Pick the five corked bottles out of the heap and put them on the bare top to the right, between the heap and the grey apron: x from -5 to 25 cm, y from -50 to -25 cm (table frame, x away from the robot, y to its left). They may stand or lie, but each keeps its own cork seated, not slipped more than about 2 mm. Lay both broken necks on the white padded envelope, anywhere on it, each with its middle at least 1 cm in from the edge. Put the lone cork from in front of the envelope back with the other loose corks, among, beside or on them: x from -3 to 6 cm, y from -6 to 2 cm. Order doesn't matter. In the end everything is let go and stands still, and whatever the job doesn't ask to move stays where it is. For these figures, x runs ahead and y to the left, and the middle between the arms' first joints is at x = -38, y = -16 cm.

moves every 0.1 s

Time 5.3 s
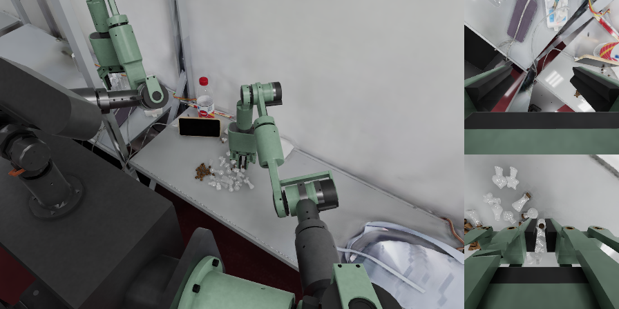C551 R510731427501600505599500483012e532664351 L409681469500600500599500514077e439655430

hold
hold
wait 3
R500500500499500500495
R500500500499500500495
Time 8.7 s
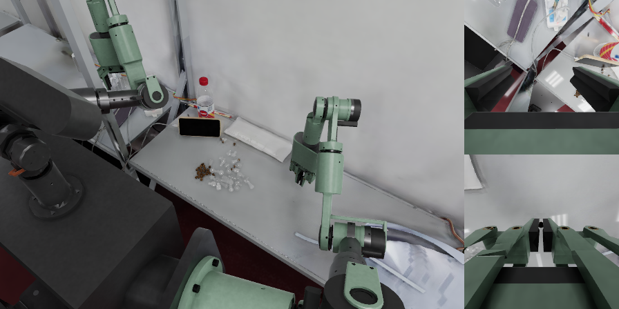C551 R557725405504600504574500433005e559678336 L409681469500600500599500514077e439655430

R506519496
R502515498
R500511499
R500507500
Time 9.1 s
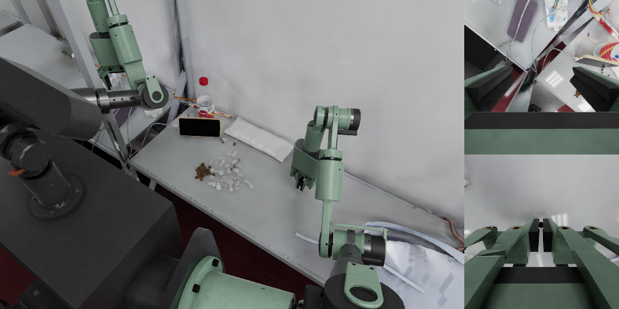C551 R558731405504600504573500432005e559681333 L409681469500600500599500514077e439655430

R500503500
Re495501501
Re495501501
hold
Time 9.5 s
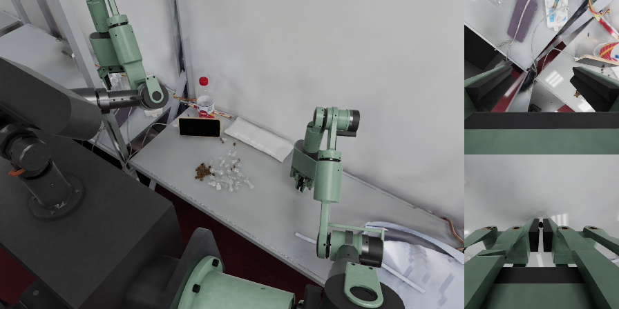C551 R558731405504600504573500432005e558681333 L409681469500600500599500514077e439655430

hold
hold
R500500500500500500524
R500500500500500500524
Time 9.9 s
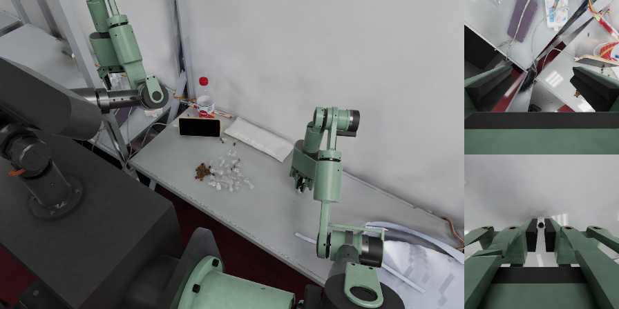C551 R558731405504600504573500432017e558681333 L409681469500600500599500514077e439655430

R500498500500500500519
R500496500
R500494500
R500491500
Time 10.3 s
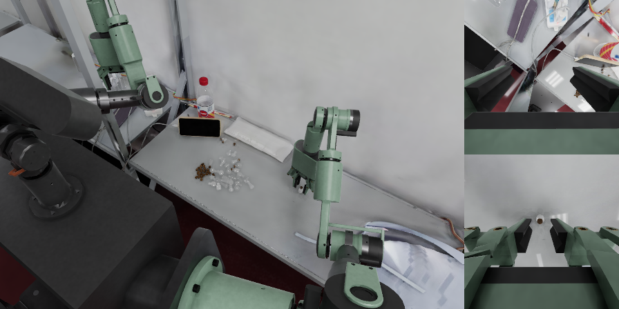C551 R558731404504600503573499432028e557681333 L409681469500600500599500514077e439655430

R490486506500502501500
R480482512501504501500
R463488522502511502500
R451496529503518503500
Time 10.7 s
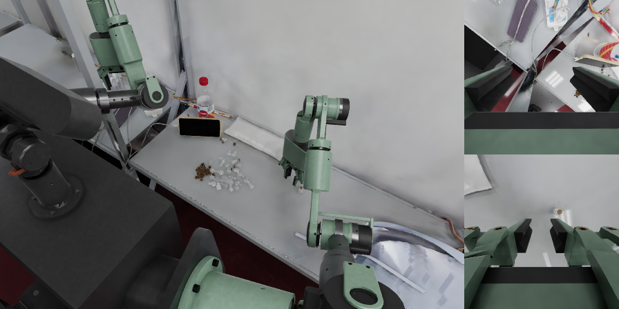C551 R547725410502600505563502422028e550677339 L409681469500600500599500514077e439655430

R445499532503519503500
R443499533503519503500
R442499533503519504500
R443499533503519504500
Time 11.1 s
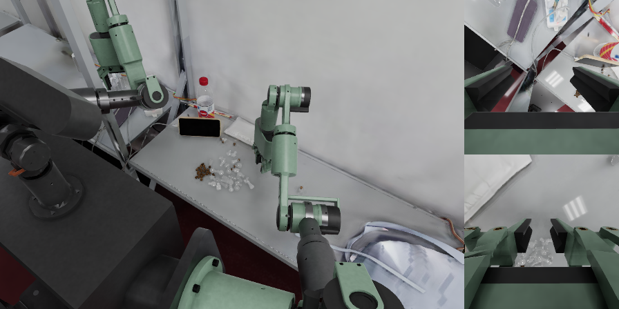C551 R523726424499600509536508407028e533670346 L409681469500600500599500514077e439655430

R451503528503513503500
R459508523502508502500
R478511513501504501500e496490507
R492513504e505499502
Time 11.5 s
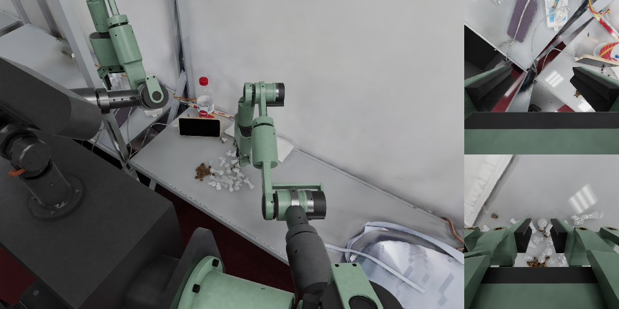C551 R509729432497599511525512404028e526665349 L409681469500600500599500514077e439655430

R500508501
hold
hold
hold
R501503501
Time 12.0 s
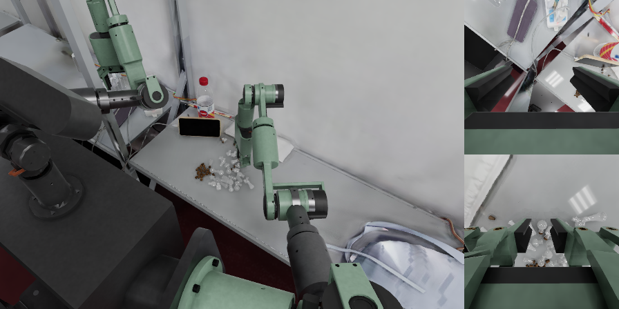C551 R509730432498599511525512404028e526665349 L409681469500600500599500514077e439655430

R503505503
R502508502
R501511501
R500510500
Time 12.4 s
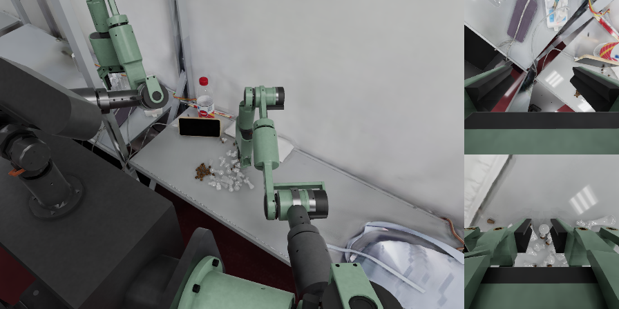C551 R509733433498599512525512404028e527665349 L409681469500600500599500514077e439655430

R500507500
R500505500e506500501
R500503500e507499502
hold
